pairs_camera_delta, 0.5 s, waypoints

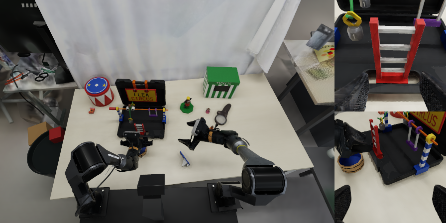R 90 101 859, -77 -6 63, 45 -75 49, 94. L -153 128 956, 4 -44 90, 100 -1 -5, 60. Camera 950, 0 -54 -84

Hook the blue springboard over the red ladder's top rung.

R: position x=+0 y=+3 z=+1 rotation rx=-0.7 ry=+1.4 rz=+2.9 grip=+1 | L: position x=-4 y=+7 z=-19 rotation rx=-0.1 ry=+0.1 rz=+0.6 grip=+1
